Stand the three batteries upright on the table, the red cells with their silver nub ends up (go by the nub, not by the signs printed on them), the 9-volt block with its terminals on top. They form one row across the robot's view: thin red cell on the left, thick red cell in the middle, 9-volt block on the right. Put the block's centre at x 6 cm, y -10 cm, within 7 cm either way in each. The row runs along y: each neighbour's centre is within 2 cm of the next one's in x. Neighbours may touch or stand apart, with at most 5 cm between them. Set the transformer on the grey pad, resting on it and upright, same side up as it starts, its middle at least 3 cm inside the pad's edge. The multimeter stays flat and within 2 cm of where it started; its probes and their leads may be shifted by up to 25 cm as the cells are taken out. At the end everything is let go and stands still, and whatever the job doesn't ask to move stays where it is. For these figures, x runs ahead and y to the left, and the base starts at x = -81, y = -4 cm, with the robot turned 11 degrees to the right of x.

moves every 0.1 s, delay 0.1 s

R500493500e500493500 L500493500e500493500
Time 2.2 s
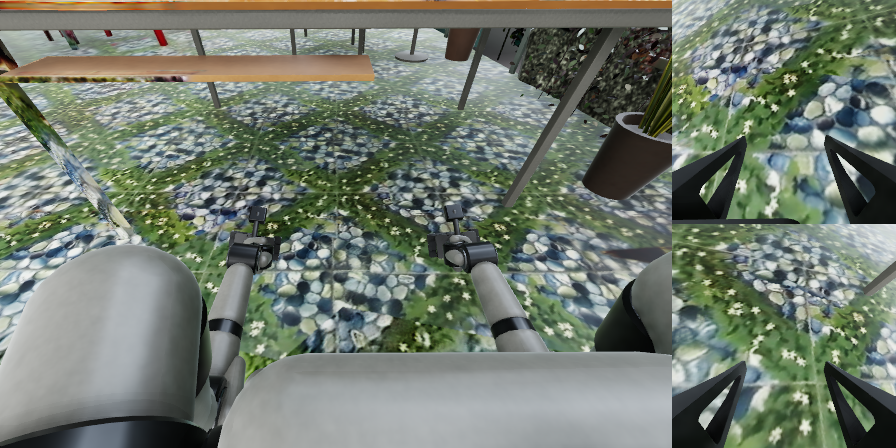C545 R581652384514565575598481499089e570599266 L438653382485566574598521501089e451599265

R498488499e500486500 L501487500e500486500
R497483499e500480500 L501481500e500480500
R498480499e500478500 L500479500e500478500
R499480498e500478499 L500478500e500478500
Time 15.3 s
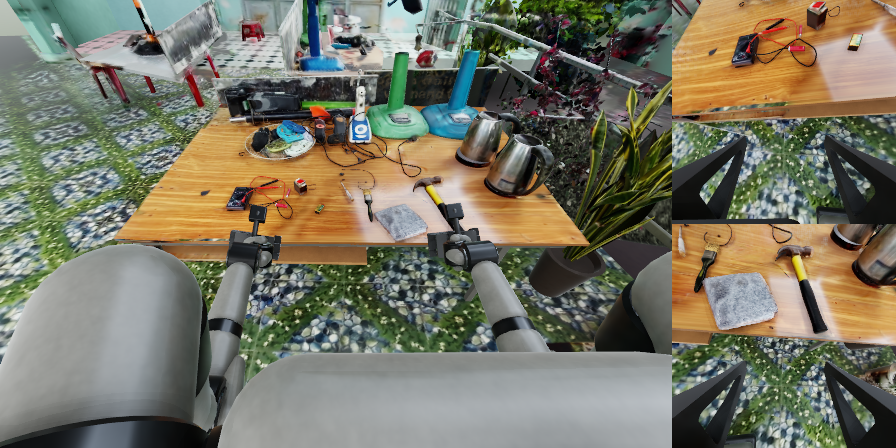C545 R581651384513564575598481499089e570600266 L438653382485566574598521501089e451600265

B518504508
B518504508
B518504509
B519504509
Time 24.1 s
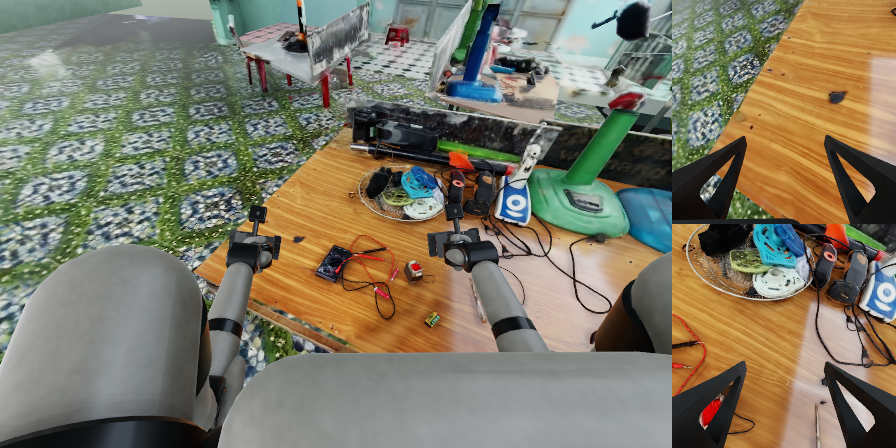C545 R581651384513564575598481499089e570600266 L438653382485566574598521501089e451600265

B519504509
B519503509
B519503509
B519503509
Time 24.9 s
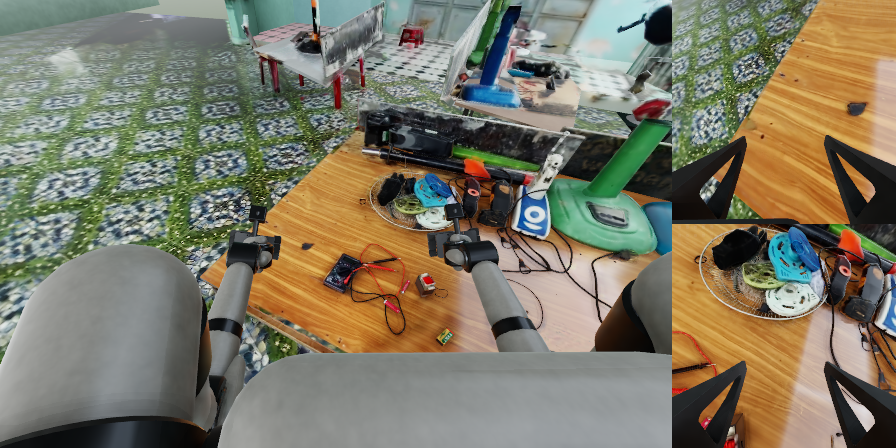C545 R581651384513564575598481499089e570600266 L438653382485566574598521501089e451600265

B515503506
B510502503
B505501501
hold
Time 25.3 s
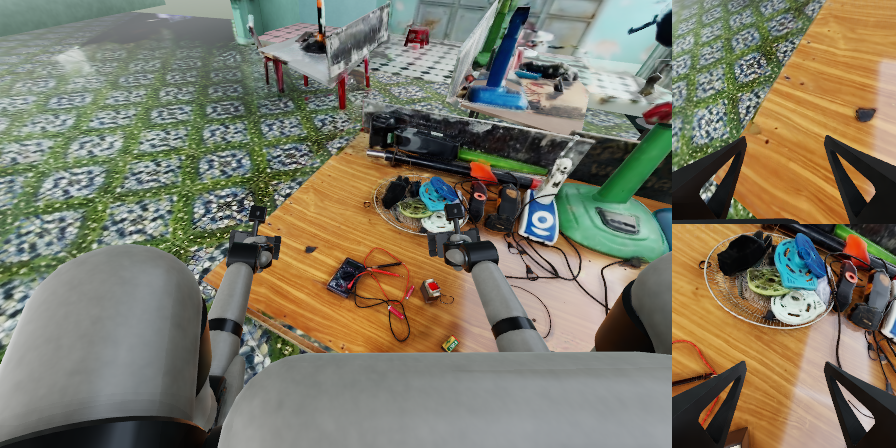C545 R581651384513564575598481499089e570600266 L438653382485566574598521501089e451600265

hold
hold
R497496494493497501476
R493493487486495503476
R487491476478491504488
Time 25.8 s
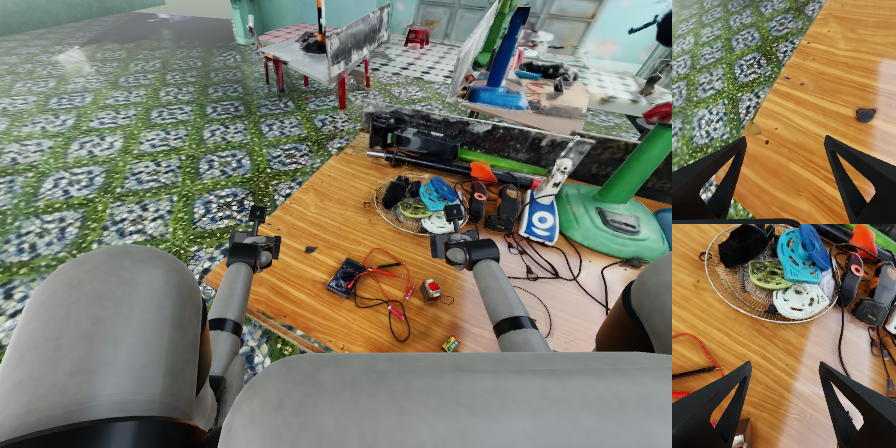C545 R580652379510573568599484504064e572598267 L438653382485566574598521501089e451600265

R484487471474489503500
R482490466472489502500
R481497461470490501500
R483507466471491499500
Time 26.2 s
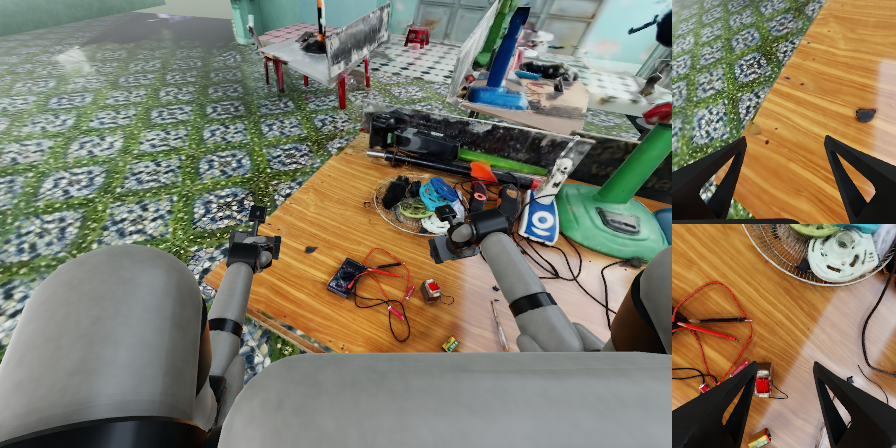C545 R572651367499593538597493522064e579593272 L438653382485566574598521501089e451600265

R489513473473493497500
R495511483481495497500
R497506493488497498500
R496502499494498499500
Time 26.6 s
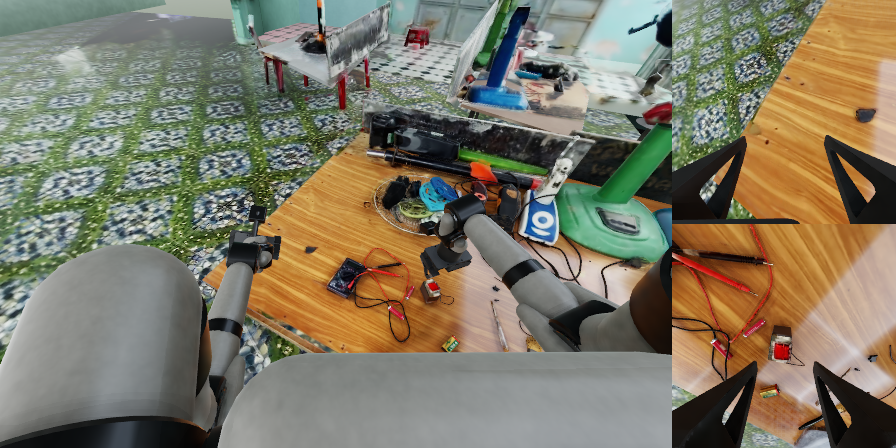C545 R567657356500600503594499533064e580584283 L438653382485566574598521501089e451600265

R497498501
R498497501
R499498500
R498499499
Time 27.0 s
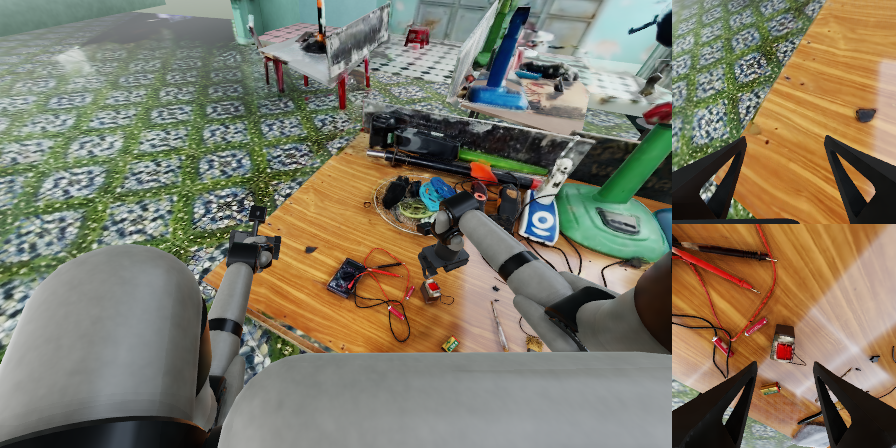C545 R567657356500600501594499534064e579582286 L438653382485566574598521501089e451600265

R498499499
R498499499
R499499500
hold
hold
R500498500
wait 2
R501502499500505500500
R502505497500510500500
R501510496500516500500
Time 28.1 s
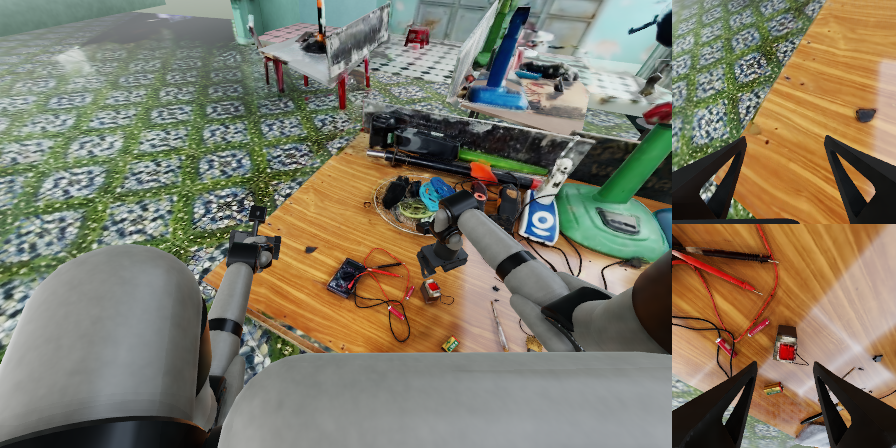C545 R567657357500600502596500527064e576584285 L438653382485566574598521501089e451600265

R500517490499519500500
R495527490499516501500
R494535491499512502500
R496534496499506501500
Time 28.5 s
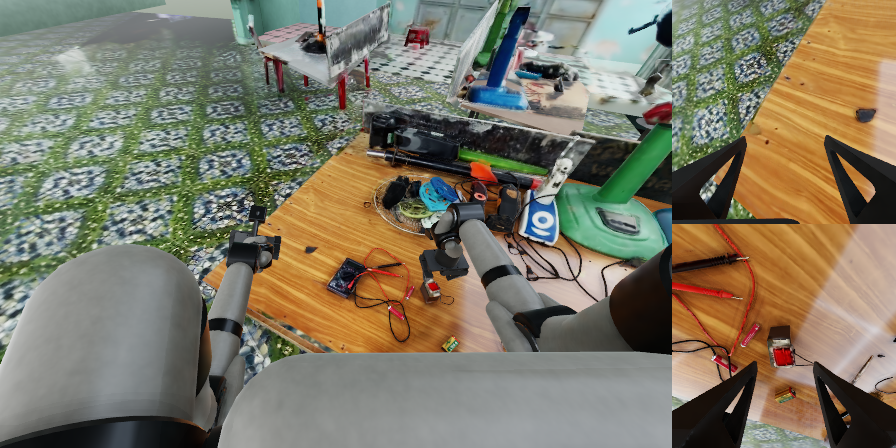C545 R567667354499600501600500505064e569589284 L438653382485566574598521501089e451600265

R501527499
R502518501
R500508507
R499502506
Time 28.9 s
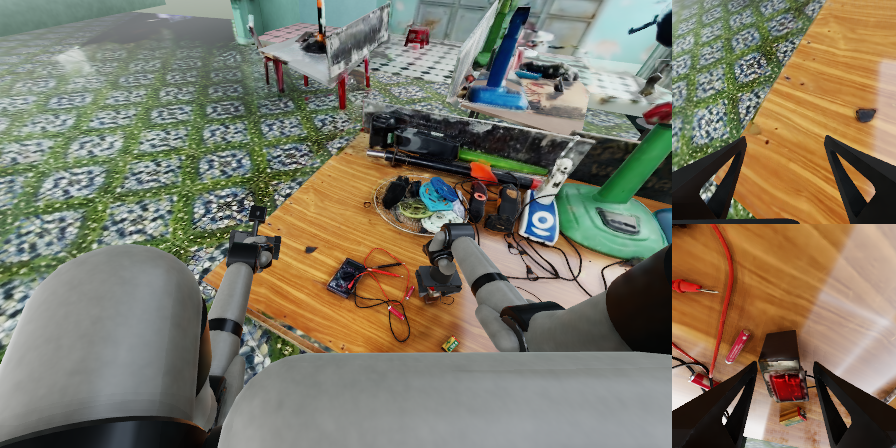C545 R567677352500600498600500502064e566589286 L438653382485566574598521501089e451600265

R500499503
R501498503
R501498503
R501499503
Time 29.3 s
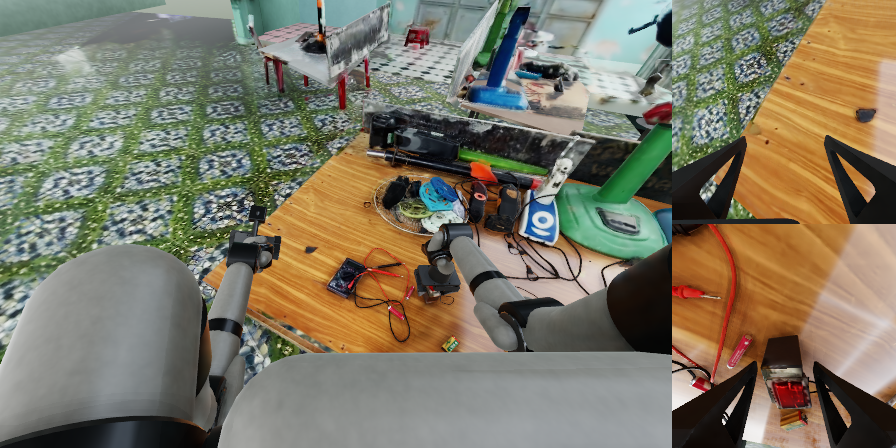C545 R567677352500600499600500502064e565588287 L438653382485566574598521501089e451600265

hold
hold
hold
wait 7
R500498500500500500460
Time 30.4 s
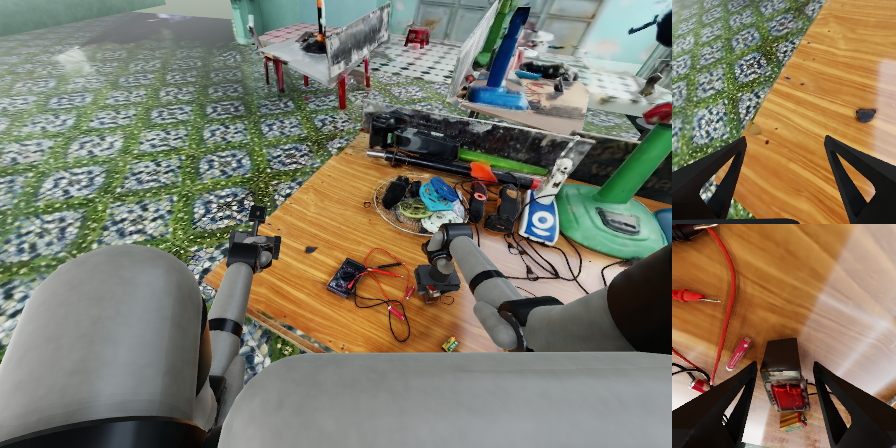C545 R567677353500600499600500502064e565588287 L438653382485566574598521501089e451600265

R500498500500500500460
R500498500500500500460
R500499499500500500466
R500499499500500500466
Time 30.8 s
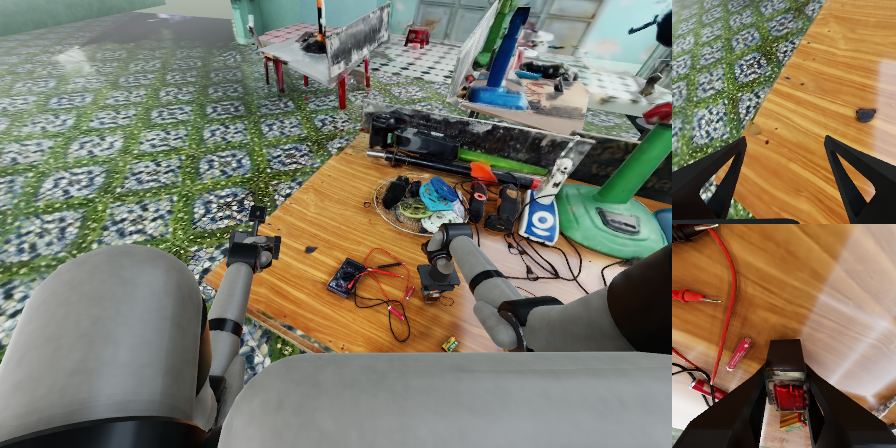C545 R567677353500600499600500502035e565588287 L438653382485566574598521501089e451600265

R500498499500500500466
R502485498
R503473497500498500490
R517472483500489499490
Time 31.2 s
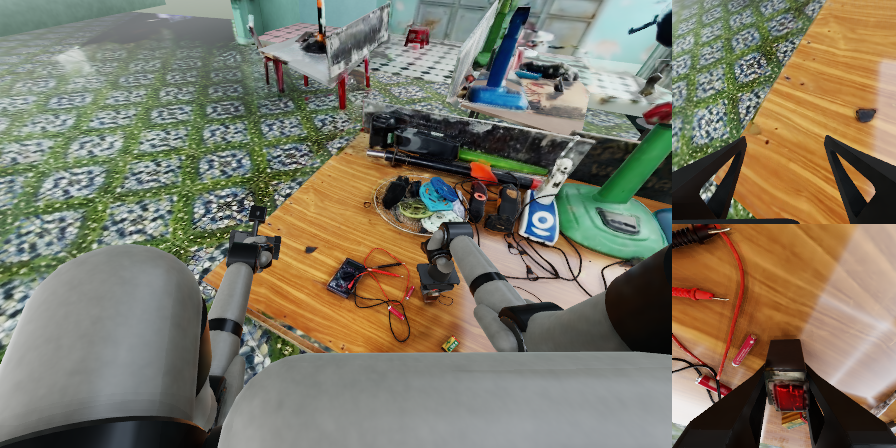C545 R566674353499600500600501503035e568589284 L438653382485566574598521501089e451600265

R529477468500480499490
R540489454499478499490
R547498447497478497490
R548499447498480497490
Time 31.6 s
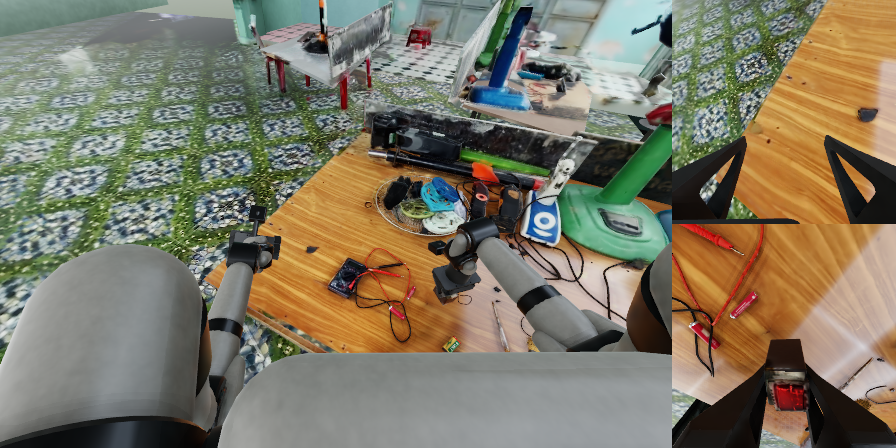C545 R577666338499600501593500536035e590584270 L438653382485566574598521501089e451600265

R546496449499482498490e557453466
R547493451500486498490e550450467
R550493448500489497490
R548494446499492498490
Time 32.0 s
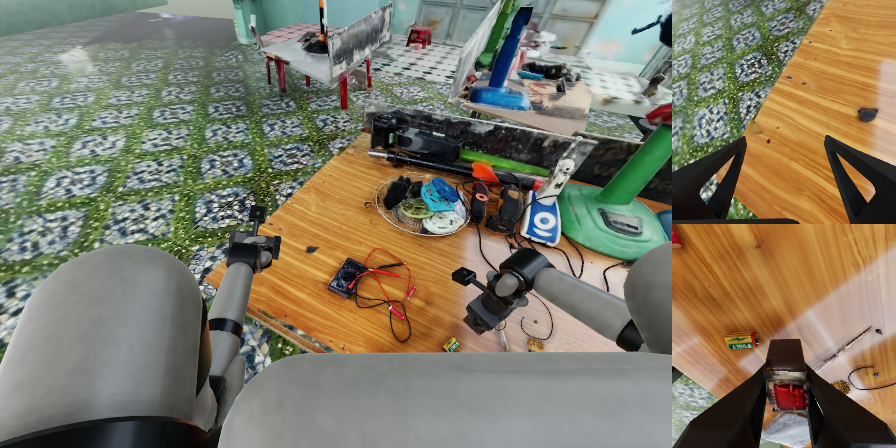C545 R590664322499600502584500554035e609570259 L438653382485566574598521501089e451600265

R546497441498494498490
R546496443498494498490
R546494443498494498490
R548492445499495497490
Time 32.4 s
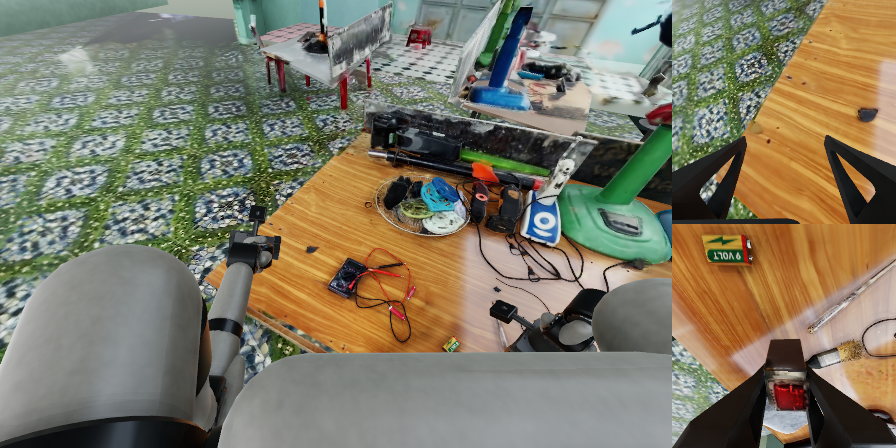C545 R605665300497600501579502562035e619548252 L438653382485566574598521501089e451600265

R548491448499496497490
R548492450499501497490
R547492450499504497490
R542495454500509498490
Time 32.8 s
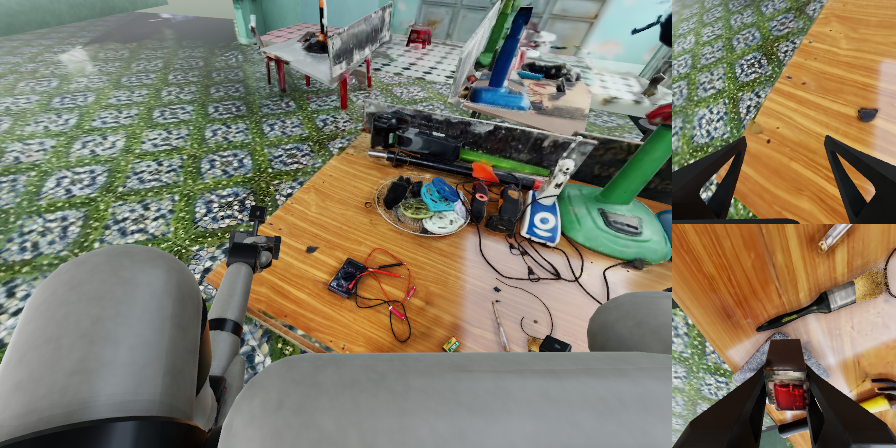C545 R624662276498600500578501563035e619531256 L438653382485566574598521501089e451600265

R539497458500512498490
R527505474500508498490
R515512487500504498490
R503510498
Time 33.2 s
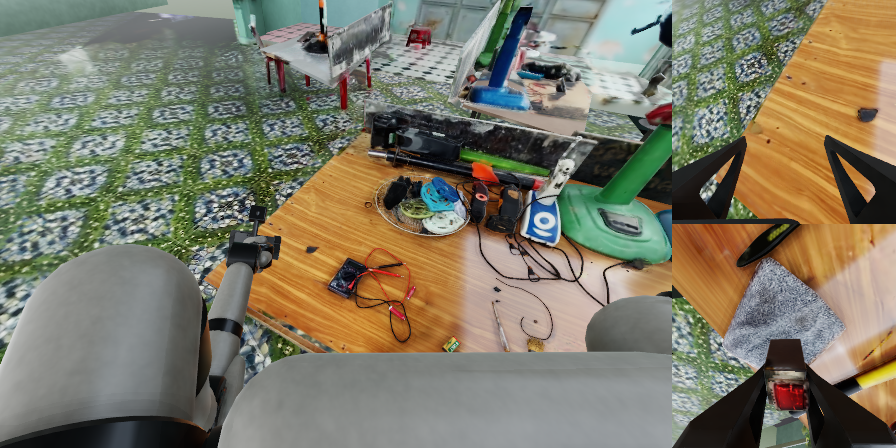C545 R636665262501600499584500554035e618530256 L438653382485566574598521501089e451600265

R498503502
R501499503
R502498503
R502498503
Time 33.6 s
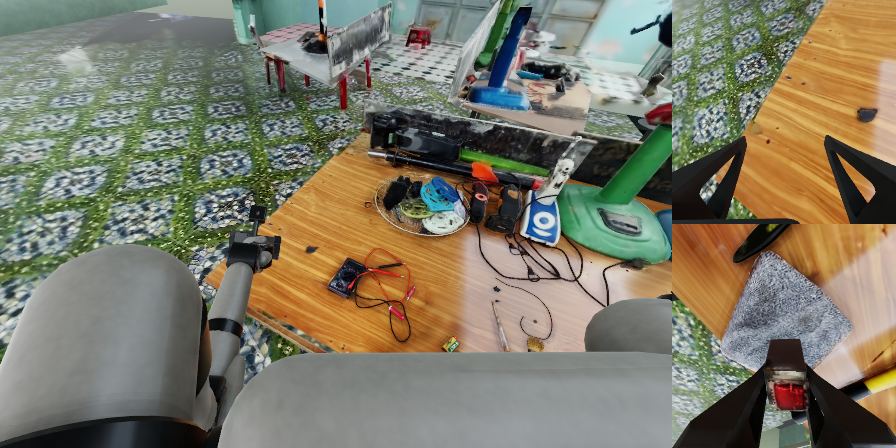C545 R635666262500600499585501553035e619533255 L438653382485566574598521501089e451600265

R502498503
R502498502
R501498501
R502498501
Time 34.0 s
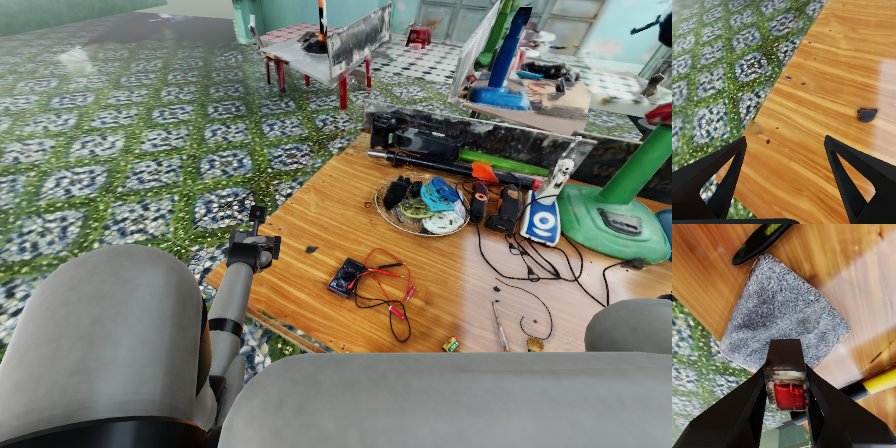C545 R635666263500600500585500553035e619533255 L438653382485566574598521501089e451600265

R501498501
R501498501
R501498500
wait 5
R500504500
R499509500
R496513499
R493514496
R495512496
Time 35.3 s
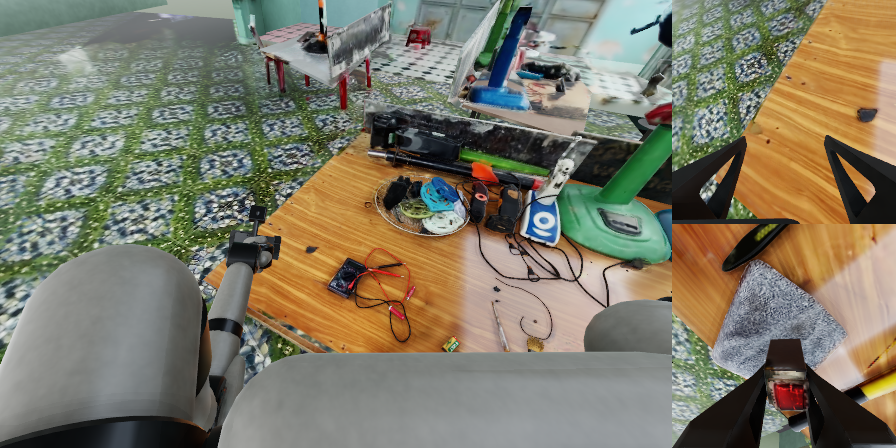C545 R635669265500600502585499552035e619536254 L438653382485566574598521501089e451600265

R497509498
R497505498
R497502497
R497501497
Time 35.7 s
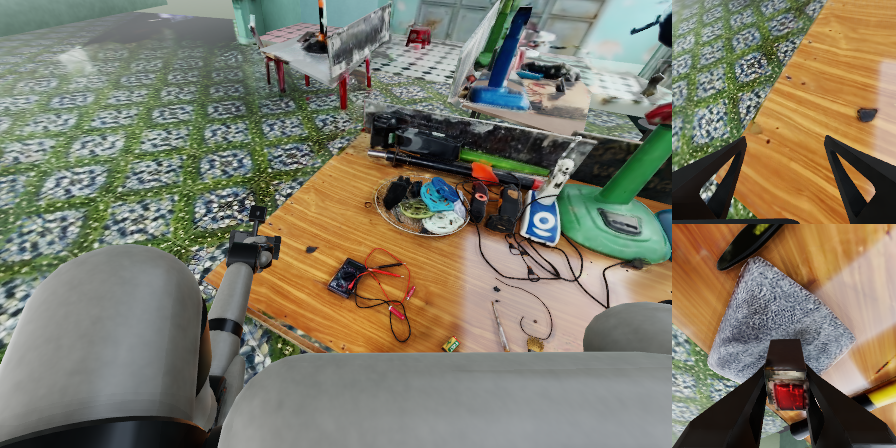C545 R635672265500600502585499552035e619539253 L438653382485566574598521501089e451600265

R497501497
R497501497
R497501498
R498500498
R499499499
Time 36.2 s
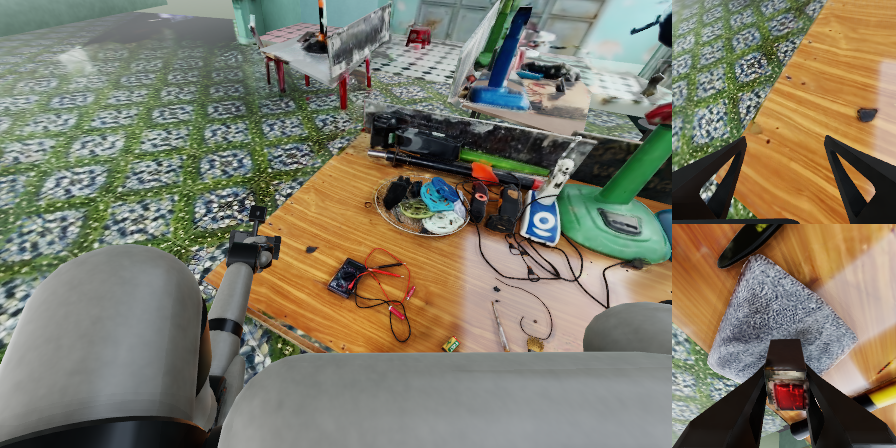C545 R635672264500600501585499552035e619539253 L438653382485566574598521501089e451600265

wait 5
R499499500500500501525
R500499499500500501525
R500499500500500500521
hold
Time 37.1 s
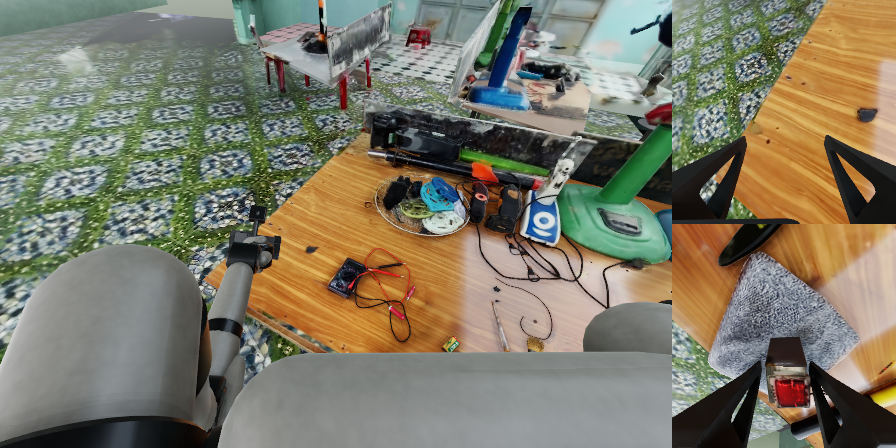C545 R635672264500600501585500552057e619539253 L438653382485566574598521501089e451600265

hold
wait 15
R500486500
R500473500
R493463512503492502500
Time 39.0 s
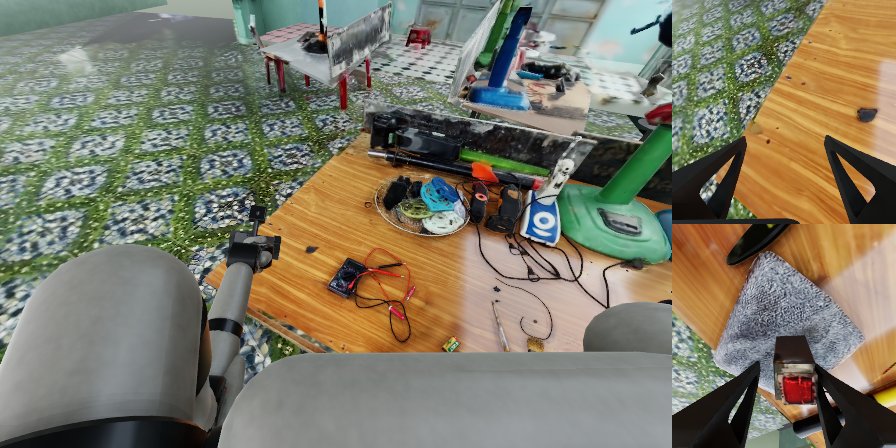C545 R632669261498600498585502553057e619535254 L438653382485566574598521501089e451600265

R487459531509483503500
R475473539511476507500
R470488539510472509500
R464498541508472509500
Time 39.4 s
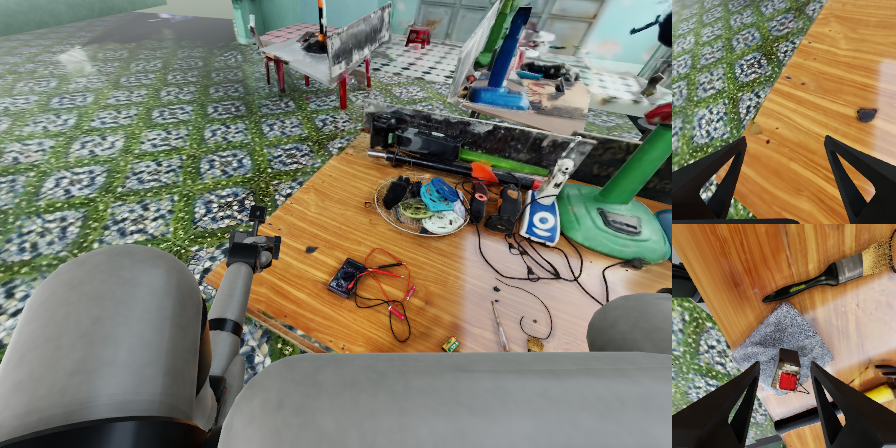C545 R624659275489599510564499577057e618527257 L438653382485566574598521501089e451600265

R459501541506473509500
R456503540503475508500
R456503539501476506500
R456504541500478502500
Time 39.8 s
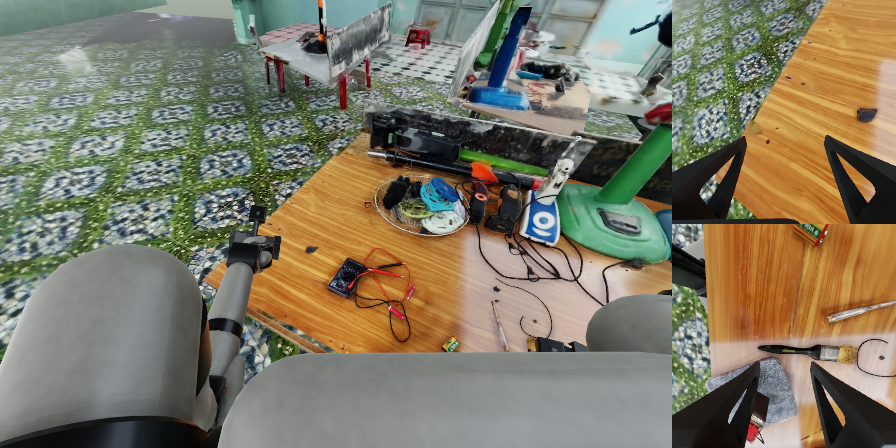C545 R607659294475596509529499596057e619532257 L438653382485566574598521501089e451600265

R456505540500480500500
R454504540499481500500
R454505538499481500500
R454506539500481500500
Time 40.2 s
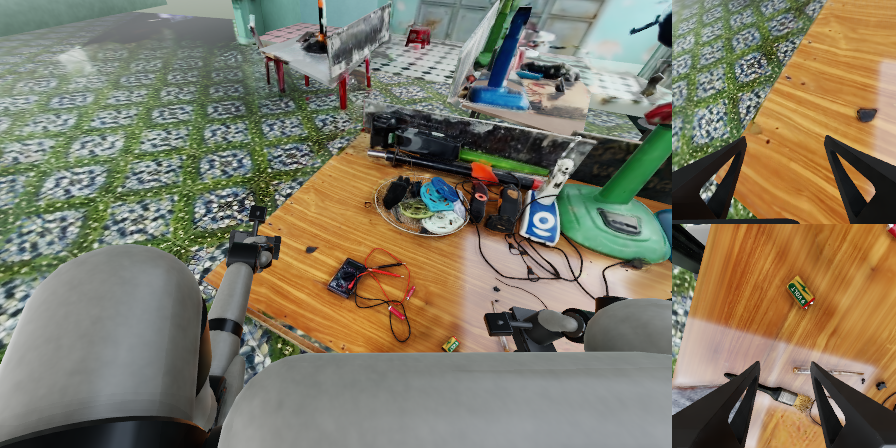C545 R590660312477597501498499600057e618549252 L438653382485566574598521501089e451600265

R452507539499482501500
R450504544500480500500
R452496555504478498500
R458491559508475493500
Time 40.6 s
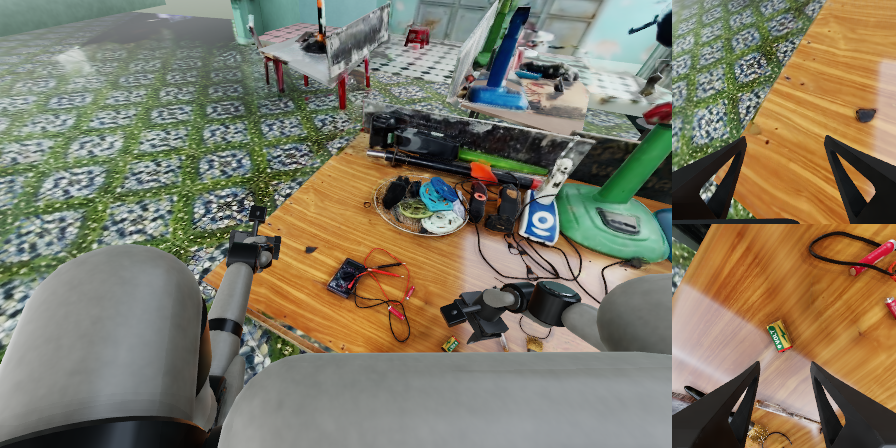C545 R572666325481598492469502595057e608575252 L438653382485566574598521501089e451600265

R462494553508473490500
R462497543509471488500
R466498540511471486500
R470501534513473487500
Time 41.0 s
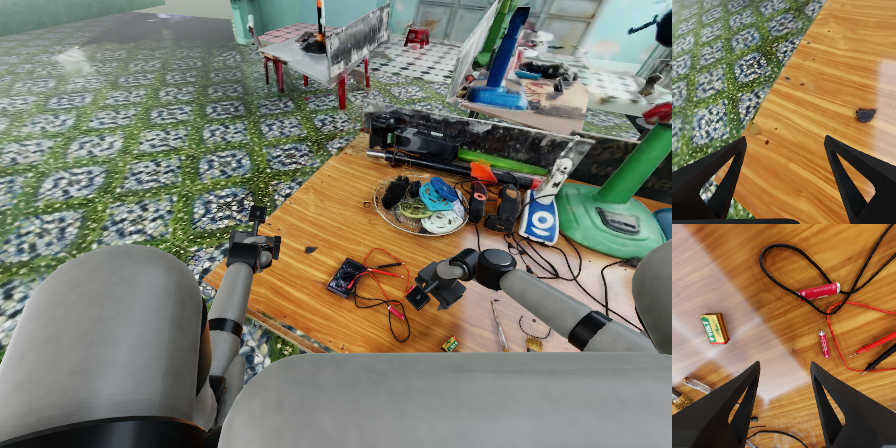C545 R558666343503600502433500575057e597582266 L438653382485566574598521501089e451600265

R473503532514475488500
R484509520511484491500
R492514509508493495500
R499509502504498497500
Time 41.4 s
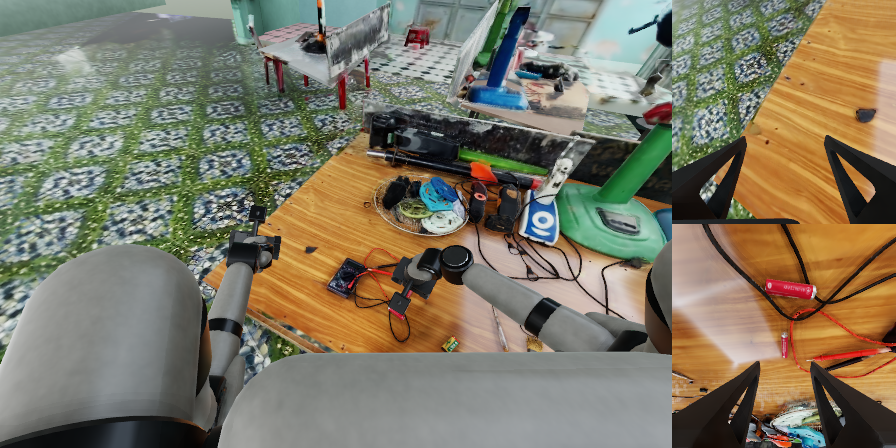C545 R551670352513597521417499556057e590584272 L438653382485566574598521501089e451600265

R500503499
hold
hold
hold
